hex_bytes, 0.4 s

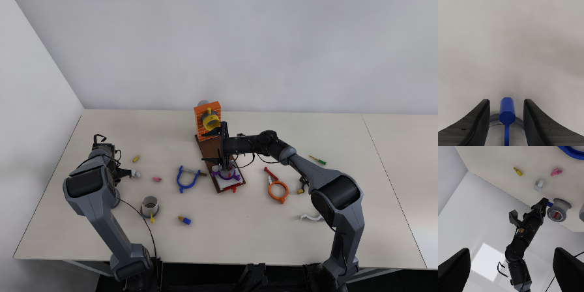R -47 706 483, -90 40 20, 2 49 -87, 75. L -436 893 436, -25 97 -6, 94 25 23, 29. Camera 929, 0 82 57, 100 0 0

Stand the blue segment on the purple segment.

8008008008008008003B27FD7FF806800800800B66
